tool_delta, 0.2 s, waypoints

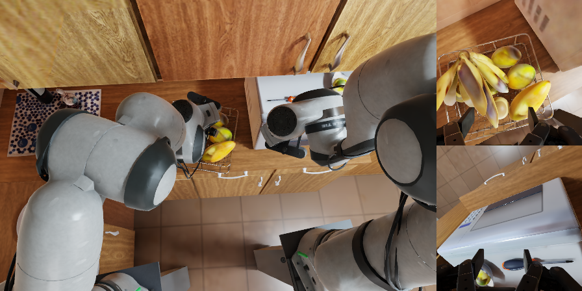R 274 895 406, 37 85 37, -89 22 39, 61. L -62 1030 445, 12 95 28, 91 1 -42, 78. Camera 1306, 0 94 34, 100 0 0

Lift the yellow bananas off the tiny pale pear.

R532552484486520498499 L510473499512506478499
